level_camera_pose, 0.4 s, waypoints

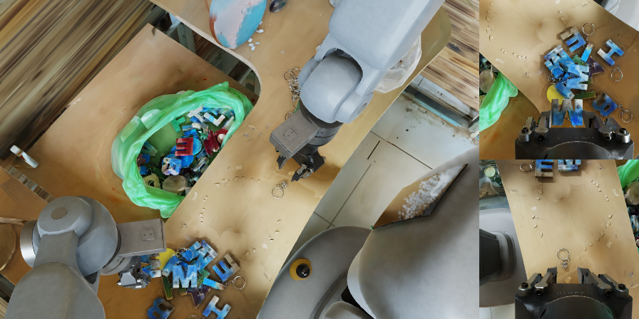R 94 872 278, -13 99 -11, -67 -1 74, 31. L -166 865 103, 10 99 1, 14 -1 -99, 47. Camera 949, 0 94 33, 100 0 0
R523718320487599489433499574031 L459716276510599501514499401047

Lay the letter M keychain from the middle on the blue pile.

R522719317489599491433499574030 L449725268509600501529498404001
